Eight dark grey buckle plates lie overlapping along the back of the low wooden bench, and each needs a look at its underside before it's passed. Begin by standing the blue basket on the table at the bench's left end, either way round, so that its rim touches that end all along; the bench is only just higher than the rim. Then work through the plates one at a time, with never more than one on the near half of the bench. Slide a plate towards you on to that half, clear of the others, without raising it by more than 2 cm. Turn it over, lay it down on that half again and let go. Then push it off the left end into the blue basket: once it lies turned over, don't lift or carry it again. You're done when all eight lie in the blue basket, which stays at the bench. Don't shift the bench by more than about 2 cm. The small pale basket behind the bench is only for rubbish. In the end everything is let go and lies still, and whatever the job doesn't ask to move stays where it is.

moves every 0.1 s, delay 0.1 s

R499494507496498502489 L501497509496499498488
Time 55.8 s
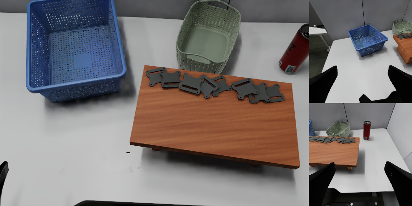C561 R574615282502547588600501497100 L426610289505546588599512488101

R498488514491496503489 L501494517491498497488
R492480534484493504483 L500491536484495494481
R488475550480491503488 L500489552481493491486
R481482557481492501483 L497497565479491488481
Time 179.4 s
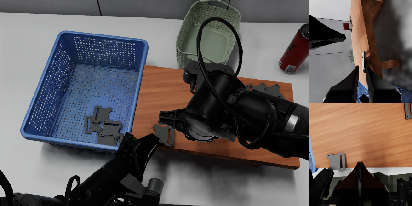C561 R517635311502597524599501486000 L499641306560531574485595473023

R484525491486514503500 L498503497499500501525
R488526494486509503500 L490500490499503501511
R492525497489506502500 L481496483499505501500
R495519499495502501500 L474495479499507501500
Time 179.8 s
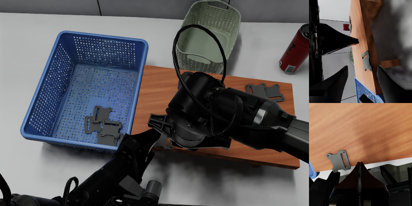C561 R514644308503600510595500470000 L496640304561531573484595473057

R496515501 L473496478499508501500
R497511502 L481500484499506501500
R497508502 L491502490498504501500
R498506501 L497502494
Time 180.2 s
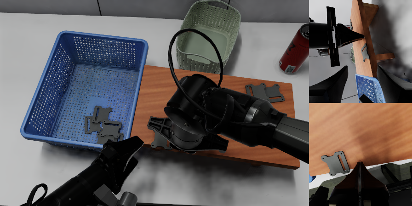C561 R513647308502600508595501469000 L490638300565530569482595475057

R498505501 L498502496
R498504501 L497503497
R498504501 L497503497
R498504501 L498502498
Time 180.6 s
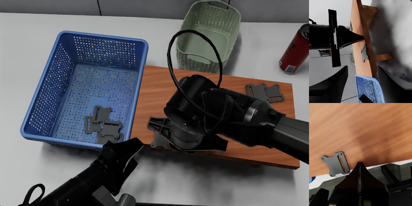C561 R513647308502600508595500469000 L490639299566531568482595474057

R499502501 L498502499
R499502501
R499502501
R499502501
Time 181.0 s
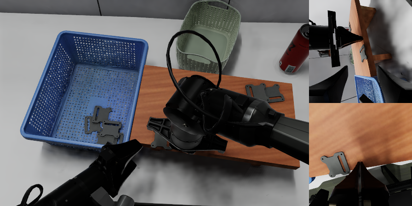C561 R513647308502600508595500469000 L490639299567532567481595474057

R499502501
R498499501 L500499492494497495500
R497495502 L499499485489494491500
R494495503501500500500 L497499475478489483500
R492496503502500500500 L495499469470484478500
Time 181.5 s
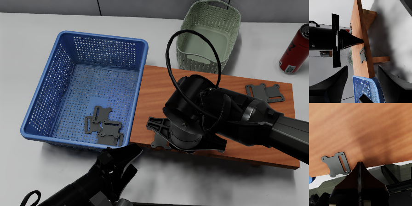C561 R512647308502600508595501470000 L490638295567533567488593467057

R491496503504500501500 L495500473462479469500
R491495504505500501500 L496500479458475464500
R484495505506500500500 L499498483456473459500
R478495507508501501500 L500496486457472457500
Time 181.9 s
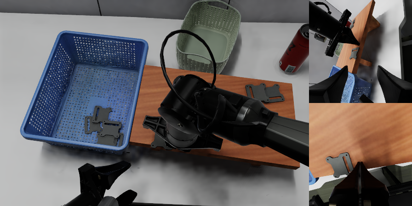C561 R510647309502599510595501470000 L487639287563540566526569433057

R474495508508500501500 L500496488457471456500
R474495509507500501500 L500496490457470456500
R475495508505497501500 L501496491457470455500
R477495507504495502500 L501496492458469455500
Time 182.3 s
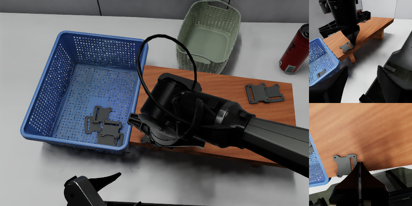C561 R502647312501598518596504471000 L486639283562545564572501430057

R479495506503491501500 L501497494458469456500
R480495506504488501500 L501499495459469457500
R482495505505485501500 L501501496459470457500
R483495504506484501500 L501501497460469457500
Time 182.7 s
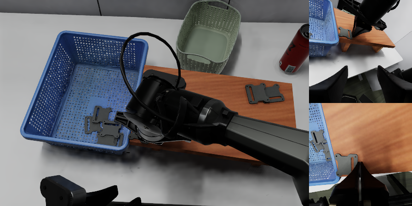C561 R496647314498598520598505481000 L485639281562546563573437474057

R482495505507484501500 L501501498463471460500
R479495506507485501500 L501502499466473463500
R474494507506489501500 L501501500474480472500
R470494508504494501500 L501500500482485479500
